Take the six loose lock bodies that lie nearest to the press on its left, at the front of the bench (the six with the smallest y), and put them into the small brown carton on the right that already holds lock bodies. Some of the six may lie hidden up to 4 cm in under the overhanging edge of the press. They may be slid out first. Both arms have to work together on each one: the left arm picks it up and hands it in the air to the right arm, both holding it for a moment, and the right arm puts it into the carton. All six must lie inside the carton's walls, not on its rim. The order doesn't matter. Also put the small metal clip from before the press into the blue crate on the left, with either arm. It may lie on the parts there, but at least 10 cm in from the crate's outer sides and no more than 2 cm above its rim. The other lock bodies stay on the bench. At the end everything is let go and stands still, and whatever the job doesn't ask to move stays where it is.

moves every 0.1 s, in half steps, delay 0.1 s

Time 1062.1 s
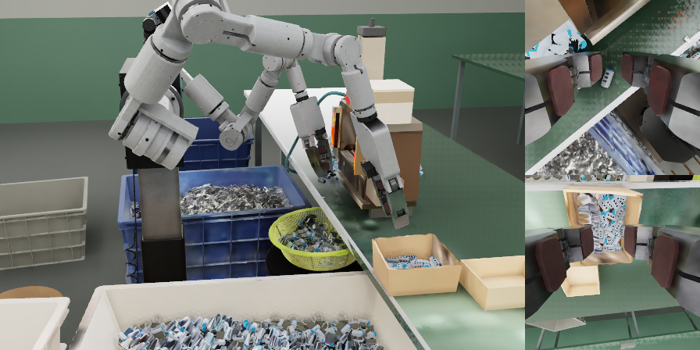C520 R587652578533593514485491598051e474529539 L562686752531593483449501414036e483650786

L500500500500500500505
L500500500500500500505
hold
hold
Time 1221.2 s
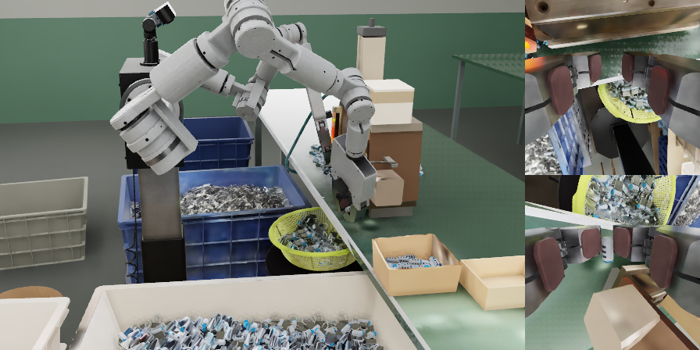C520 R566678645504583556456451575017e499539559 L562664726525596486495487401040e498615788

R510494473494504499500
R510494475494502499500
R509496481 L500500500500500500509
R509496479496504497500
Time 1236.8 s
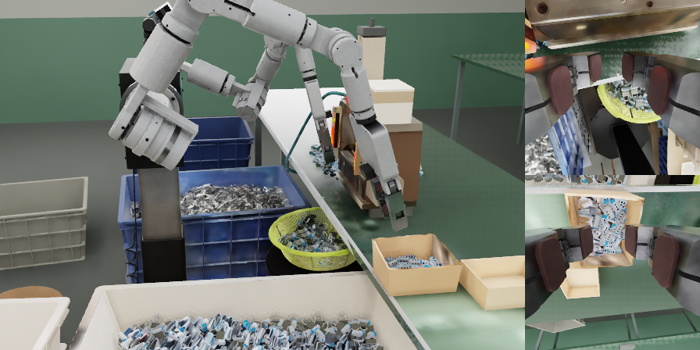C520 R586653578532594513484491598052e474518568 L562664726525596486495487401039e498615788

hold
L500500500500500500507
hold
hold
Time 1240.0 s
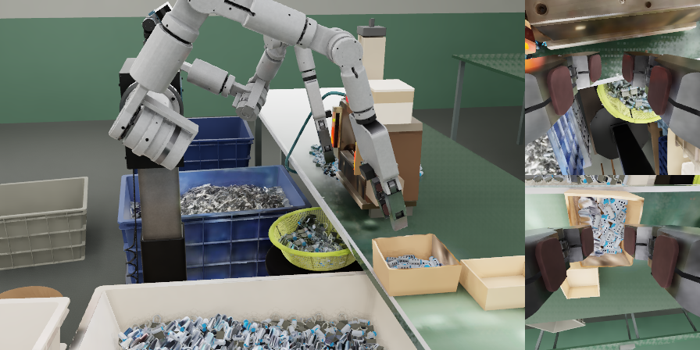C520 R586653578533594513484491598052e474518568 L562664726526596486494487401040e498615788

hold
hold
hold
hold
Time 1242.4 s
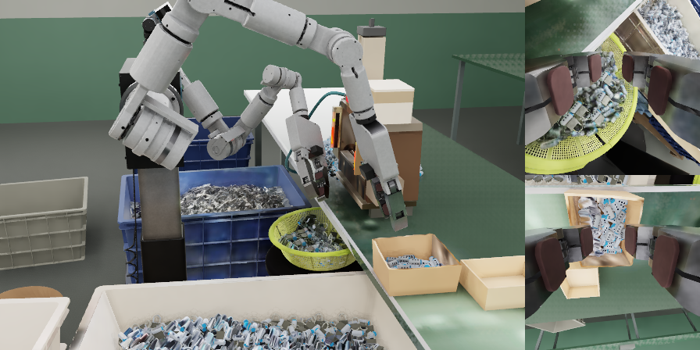C520 R586653578533594513484491598052e474518568 L549682683517571432434457439039e474661773

L496512487487504492500e462532480
L497508493493502495506e477518491
L496502497498502498505e492506497
L498502500
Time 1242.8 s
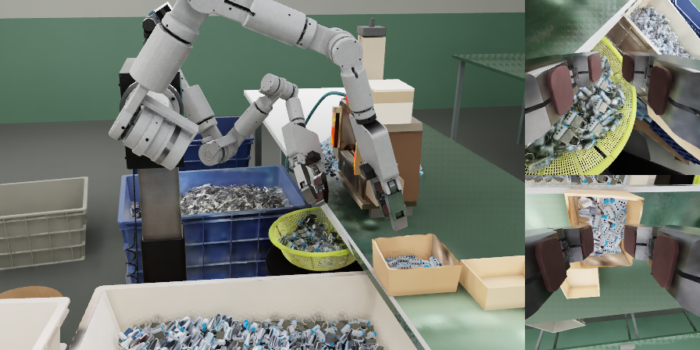C520 R586653578533594513484491598051e474518568 L548684680518565426429456445038e467667770

hold
L500500500500500500509
hold
hold
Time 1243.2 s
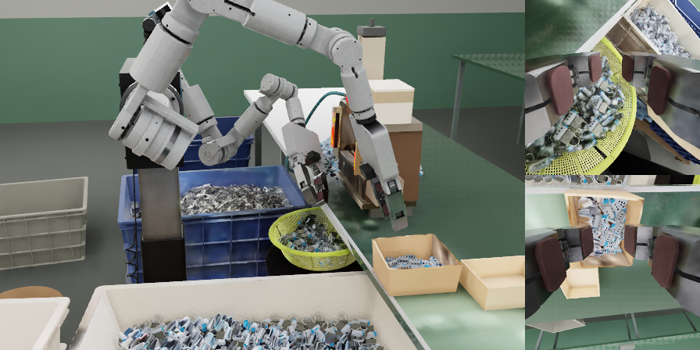C520 R586653578533594513484491598053e474518568 L548684680518565426429456445036e467667770

L500500500500500500505
L500500500500500500505
hold
hold
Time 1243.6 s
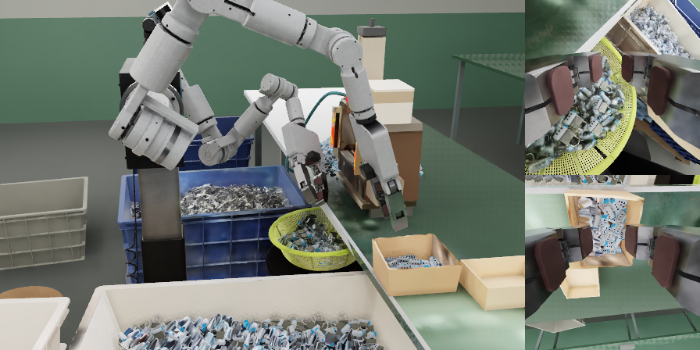C520 R586653578533594513484491598053e474518568 L548684680518565426429456445035e467667770

L500500500500500500505
L500500498500500500505
hold
hold
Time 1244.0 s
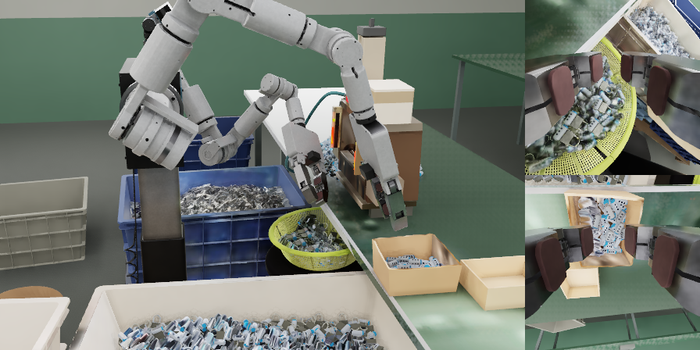C520 R586653578533594513484491598051e474518568 L548684680518564426429456445034e467667770

L500500500500500500508
hold
hold
L500500500500500500505
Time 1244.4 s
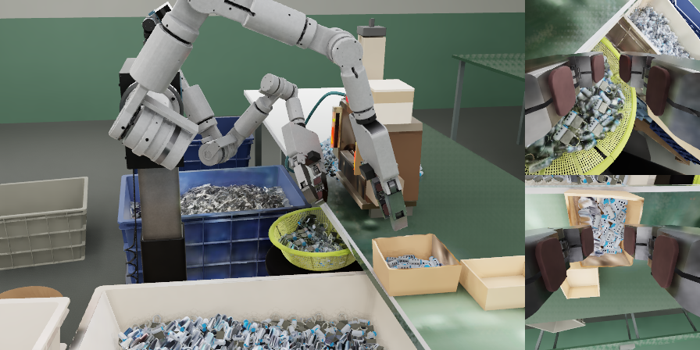C520 R586653578533594513484491598052e474518568 L548684680518564426429456445033e467667770

L500500500500500500506
hold
hold
L500500500500500500505
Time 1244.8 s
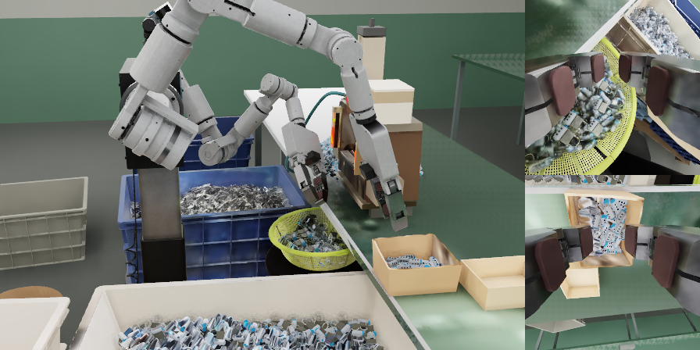C520 R586653578533594513484491598053e474518568 L548684680518564426429456445034e467667770

L500500500500500500505
hold
hold
L500500500500500500505
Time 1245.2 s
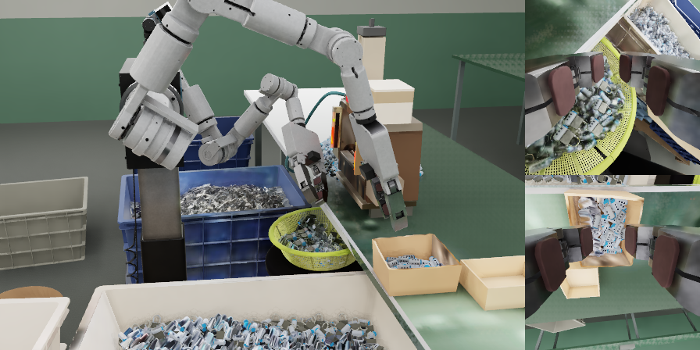C520 R586653578533594513484491598052e474518568 L548684680518564426429456445035e467667770

hold
hold
hold
L500500500500500500507
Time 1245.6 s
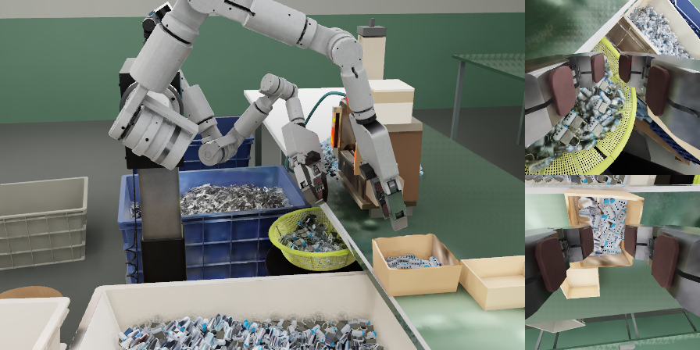C520 R586653578533594513484491598051e474518568 L548684680518564426429456445035e467667770

hold
hold
hold
L500500500500500500508
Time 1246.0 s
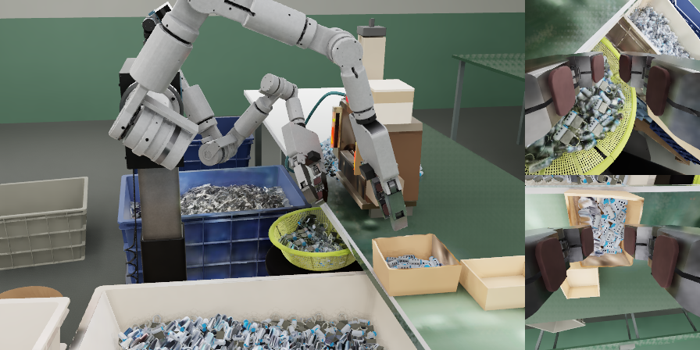C520 R586653578533594513484491598052e474518568 L548684680518564426429456445036e467667770

hold
hold
hold
L500500500500500500505
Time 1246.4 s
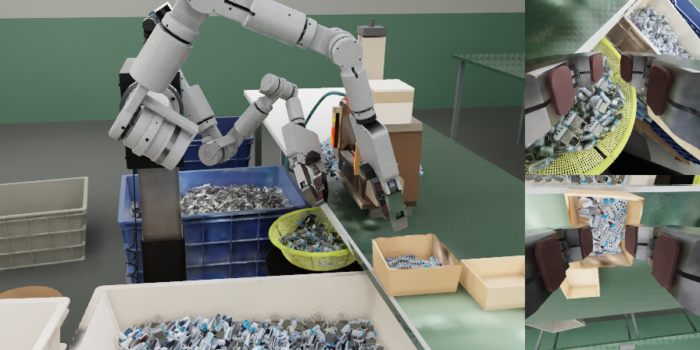C520 R586653578533594513484491598053e474518568 L548684680518564426429456445038e467667770

hold
hold
L500500500500500500505
hold
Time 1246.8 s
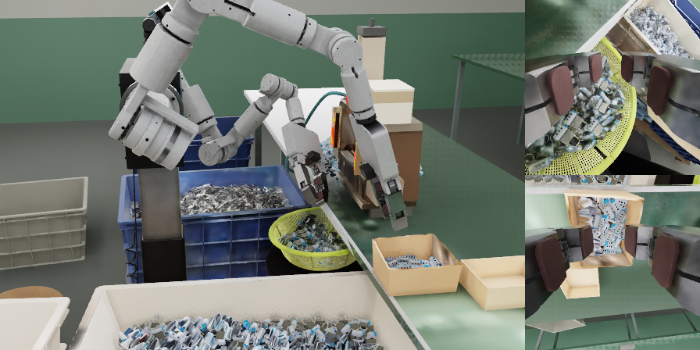C520 R586653578533594513484491598051e474518568 L548684680518564426429456445039e467667770

hold
Le498502500
L498502502496502497508e493506503
L494506501493506495500e485514506
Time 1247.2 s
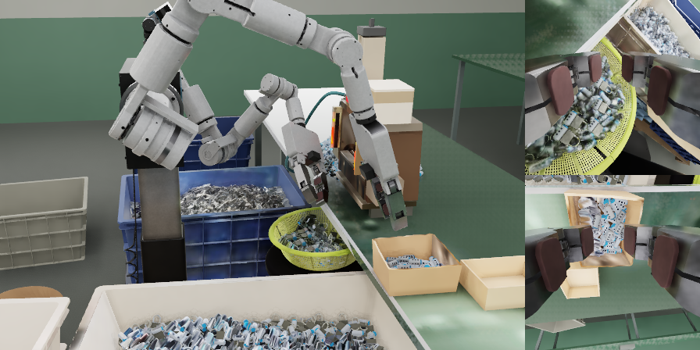C520 R586653578533594513484491598052e474518568 L548684680518564425429457445040e467668770

L493510503489510494500e480518509
L493510507485510492500e474522510
L492508511484508488508e464528511
L495508518482508483500e460530514
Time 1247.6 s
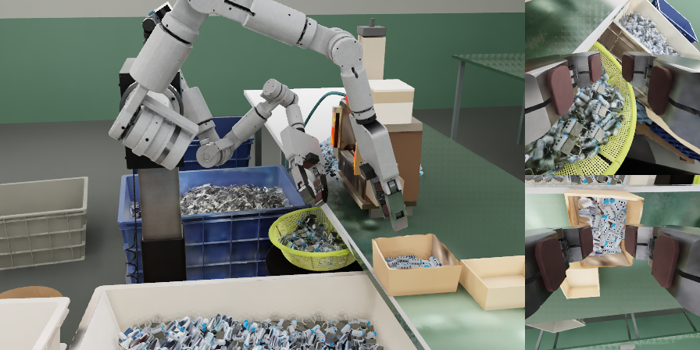C520 R586653578533594513484491598053e474518568 L546685680517555418422457455040e462672771

L499508524481508481500e455532516
L502506531481504479500e453530515
L506504539479500477507e447532515
L509506548479498475500e443532516
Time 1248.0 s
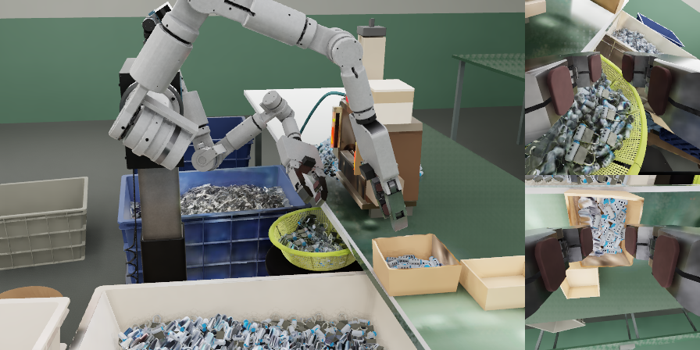C520 R586653578533594513484491598052e474518568 L546685685520539410413465465040e452678774

L512506556484494473500e443528516
L515506565486490472500e439528513
L516506571488486472508e439524513
L516506573490486472500e446520512
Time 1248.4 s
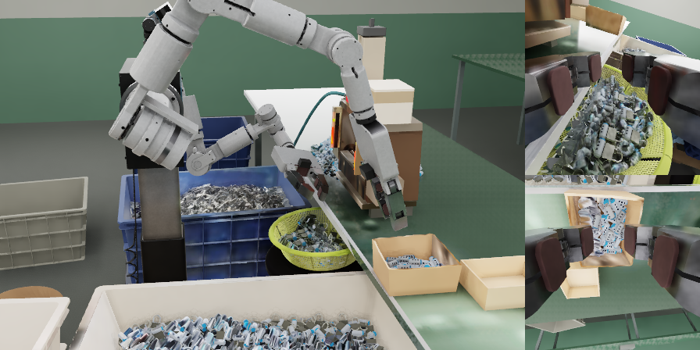C520 R586653578533594513484491598051e474518568 L550685697531522408409480465040e441684778

L513506575494486475500e450516511
L514504573497484477505e456514510
L509506564499486480505e460510508
L506506555498488484500e469508508
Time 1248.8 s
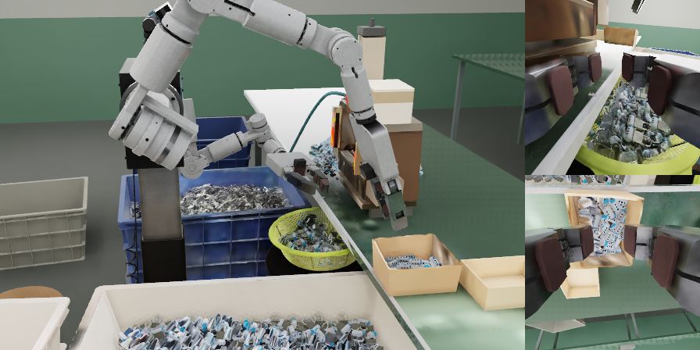C520 R586653578533594513484491598052e474518568 L553686712544510411411496455040e431687780

L506506541499490490500e477506505
L502506525501494496500e488502502
L501502508500498498506e498500502
hold
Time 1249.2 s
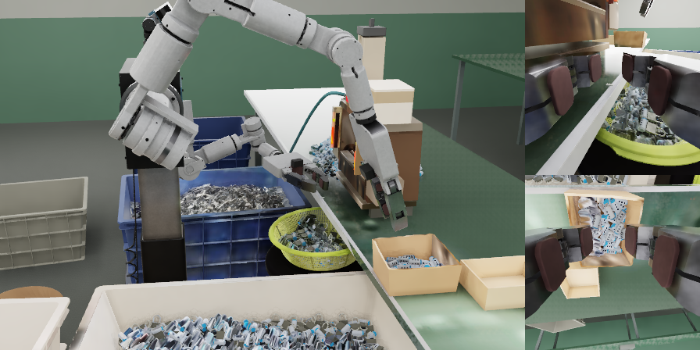C520 R586653578533594513484491598053e474518568 L554686720550507414413502450040e426688780

hold
L498500500500500500505
L498500500500500500505
hold
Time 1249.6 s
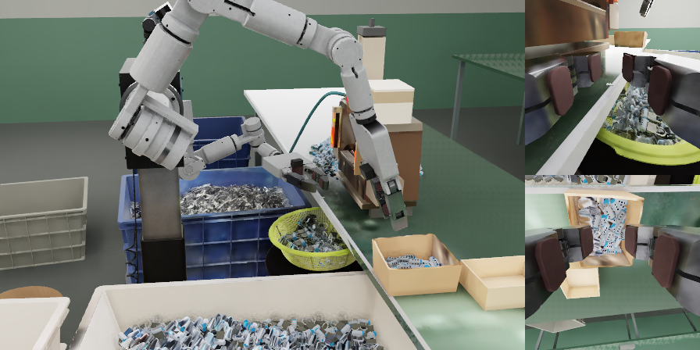C520 R586653578533594513484491598052e474518568 L554686720550507414413502450040e426688780

hold
L500500500500500500506
L500500500500500500505
hold
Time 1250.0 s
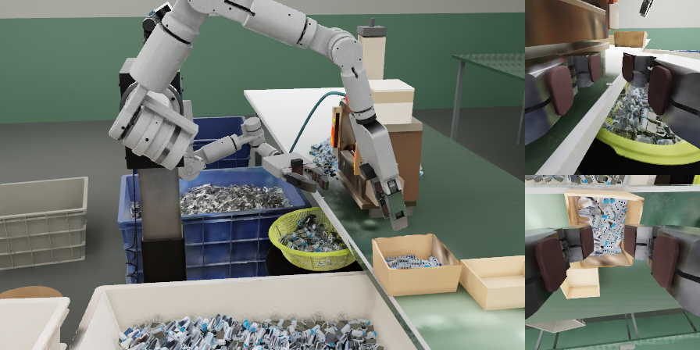C520 R586653578533594513484491598052e474518568 L554686720550507414413502450038e426688780

hold
L500500500500500500508
hold
hold
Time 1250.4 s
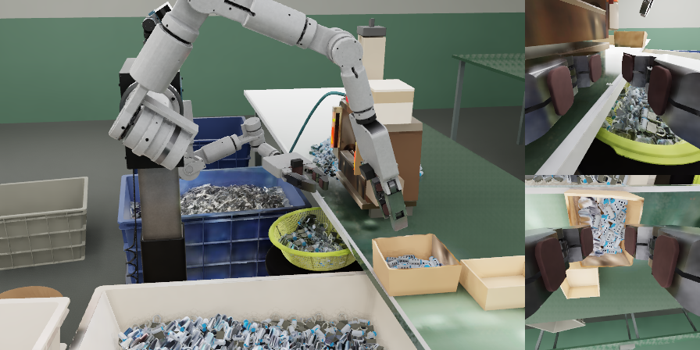C520 R586653578533594513484491598053e474518568 L554686720550507414413502450036e426689780

hold
L500500500500500500505
hold
hold
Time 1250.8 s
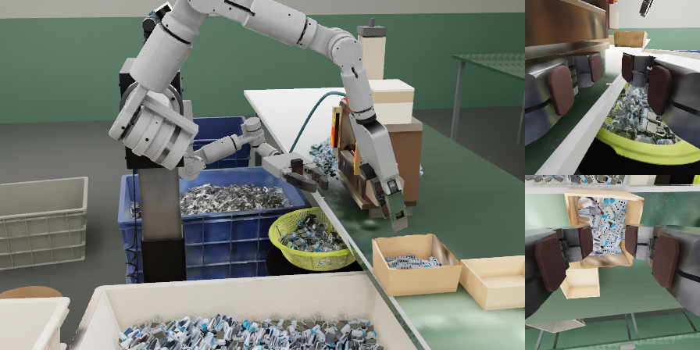C520 R586653578533594513484491598052e474518568 L554686720550507414413502450036e426689780

hold
L500500500500500500507
hold
hold
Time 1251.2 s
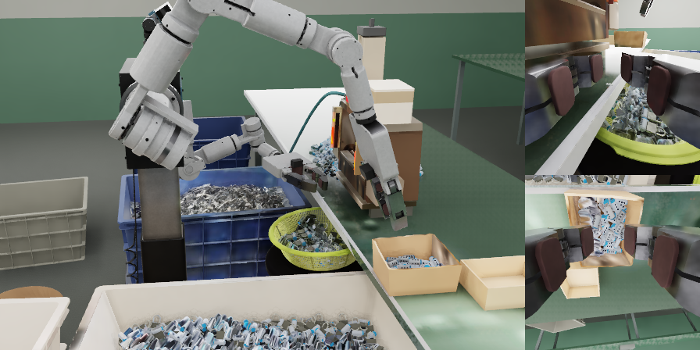C520 R586653578533594513484491598051e474518568 L554686720550507414413502450034e426689780

L500500500500500500507
hold
hold
hold
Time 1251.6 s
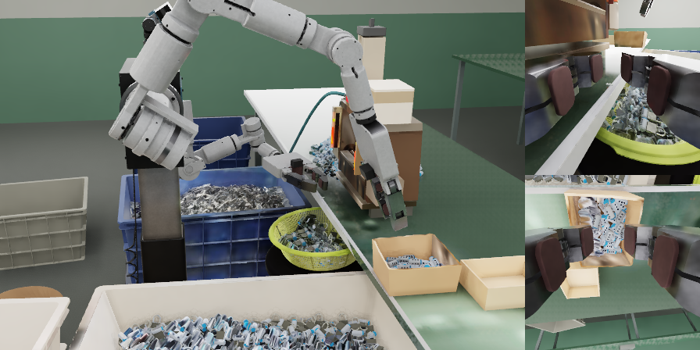C520 R586653578533594513484491598052e474518568 L554686720550507414413502450034e426689780

L500500500500500500507
hold
hold
hold
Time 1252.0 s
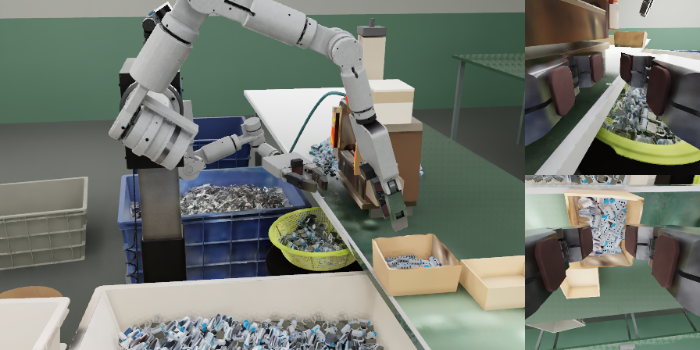C520 R586653578533594513484491598053e474518568 L554686720550507414413502450033e426689780

L500498500500500500509
hold
hold
hold
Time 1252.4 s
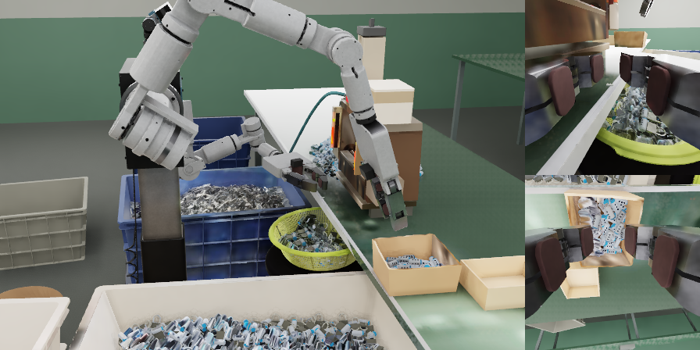C520 R586653578533594513484491598052e474518568 L554686720550507414413503450033e426689780

L500500500500500500507
hold
hold
hold
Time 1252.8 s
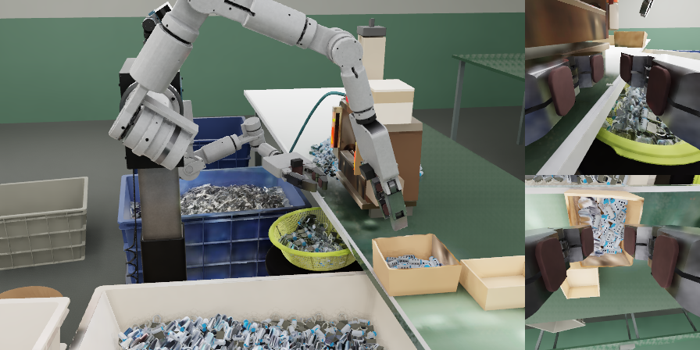C520 R586653578533594513484491598052e474518568 L554686720550507414413503450034e426689780

L500500500500500500506
hold
hold
hold
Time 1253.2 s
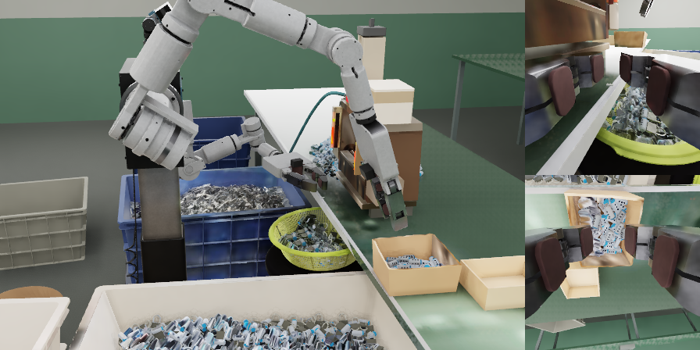C520 R586653578533594513484491598053e474518568 L554686720550507414413503450033e426689780

L500500500500500500506
hold
hold
L500500500500500500505
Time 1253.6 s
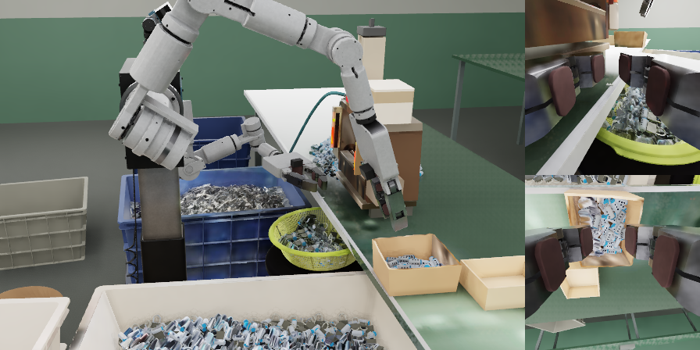C520 R586653578533594513484491598052e474518568 L554686720550507414413503450034e426689780

L500500500500500500505
hold
hold
L500500500500500500507
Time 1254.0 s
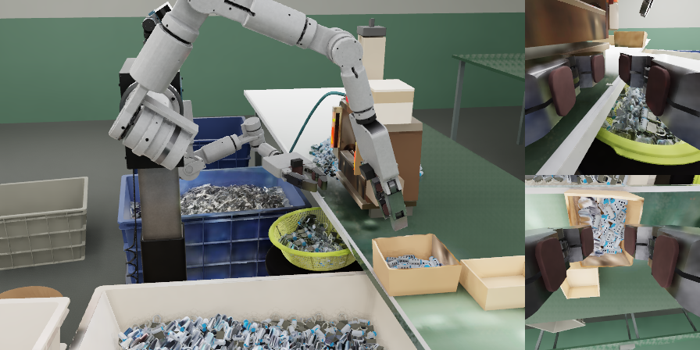C520 R586653578533594513484491598051e474518568 L554686720550507414413503450035e426689780

hold
hold
hold
L500500500500500500508
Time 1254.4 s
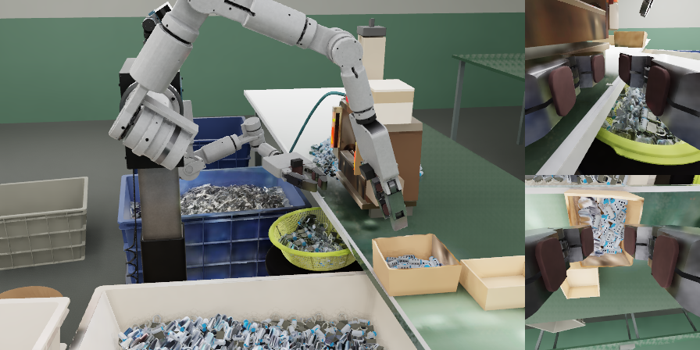C520 R586653578533594513484491598052e474518568 L554686720550507414413503450035e426689780

hold
hold
hold
L500500500500500500506
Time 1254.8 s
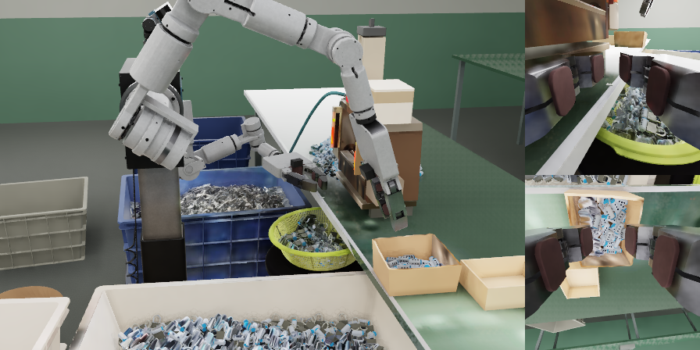C520 R586653578533594513484491598053e474518568 L554686720550507414413503450036e426689780

hold
hold
hold
L502500500500500500507
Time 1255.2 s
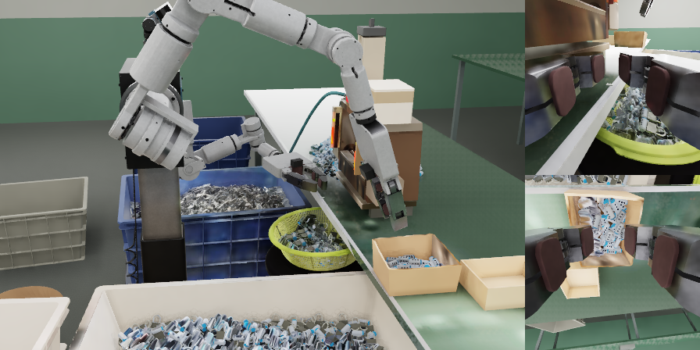C520 R586653578533594513484491598051e474518568 L554686720550507414413503450035e426689780

hold
hold
hold
L500500500500500500508
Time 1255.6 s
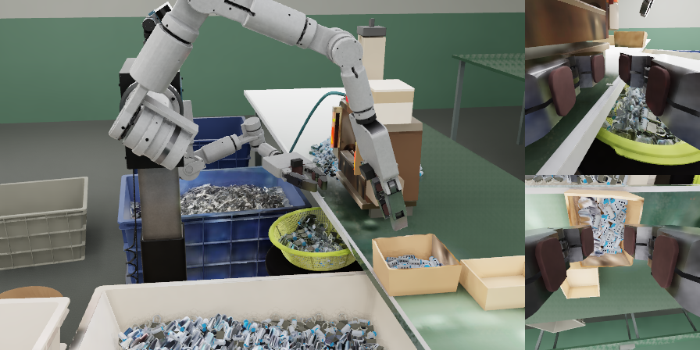C520 R586653578533594513484491598052e474518568 L554686720550507414414503450035e426689780

hold
hold
hold
L500500500500500500506
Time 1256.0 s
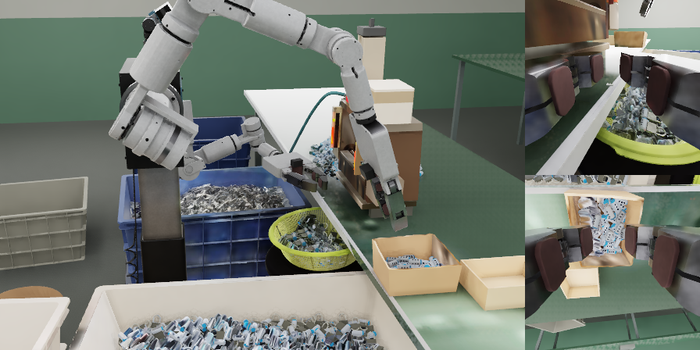C520 R586653578533594513484491598053e474518568 L554686720550507414414503450037e426689780

hold
hold
hold
L500500500500500500509
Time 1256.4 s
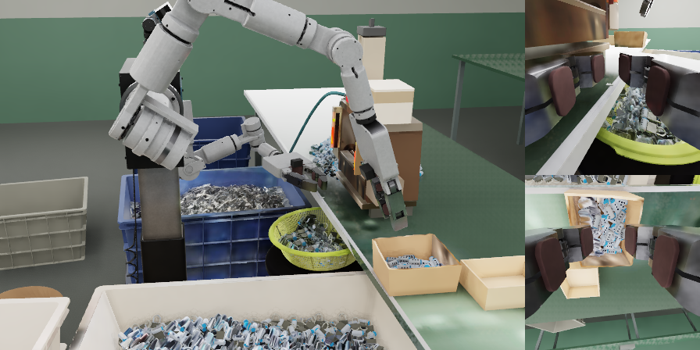C520 R586653578533594513484491598052e474518568 L554686720550507414413503450036e426689780

hold
hold
L500500500500500500505
L500500500500500500505
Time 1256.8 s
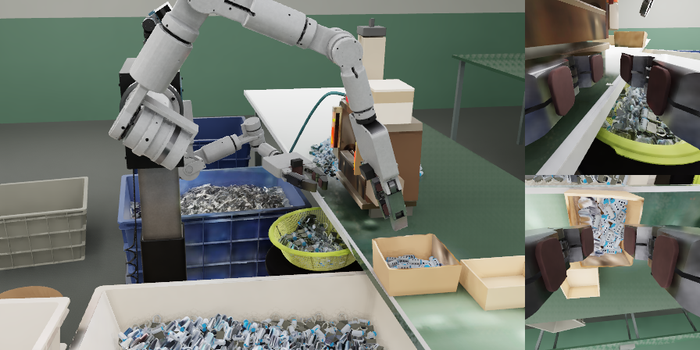C520 R586653578533594513484491598052e474518568 L554686720550507414413503450038e426689780

hold
hold
L500500500500500500506
hold
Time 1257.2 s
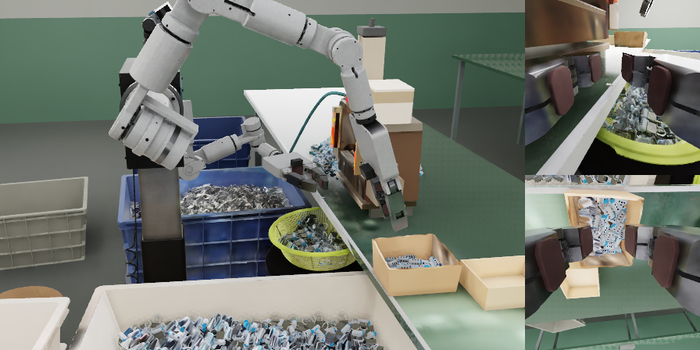C520 R586653578533594513484491598053e474518568 L554686720550507414413503450040e426689780

hold
hold
L500500500500500500508
hold
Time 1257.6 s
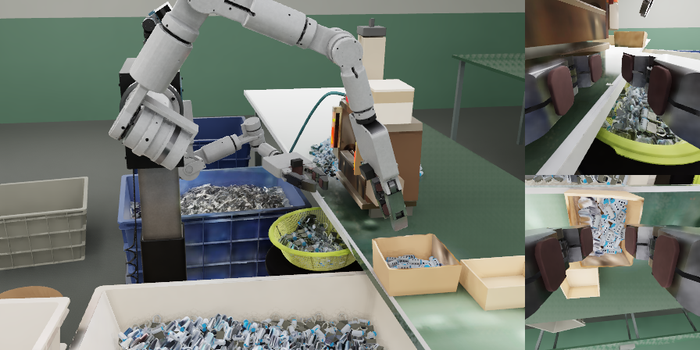C520 R586653578533594513484491598052e474518568 L554686720550507414413503450040e426689780

hold
hold
L500500500500500500507
hold
